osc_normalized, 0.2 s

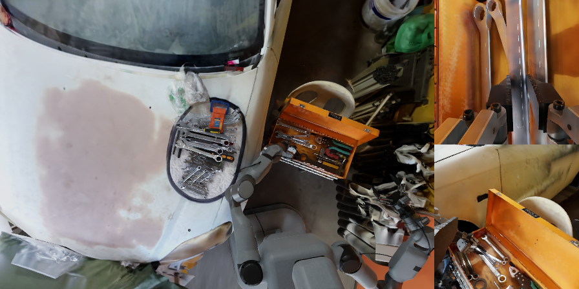R 300 -457 132, 90 35 -26, 36 -93 -1, 100. L 574 -211 -339, 29 -58 -76, -73 38 -57, 15. Camera 514 274 1492, 5 -1 -100, -16 -99 0

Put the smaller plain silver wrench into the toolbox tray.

[0.000, 0.000, 0.000, 0.000, 0.000, 0.000, -1.00, 0.000, -0.001, 0.005, -0.010, 0.001, -0.002, 0.49]
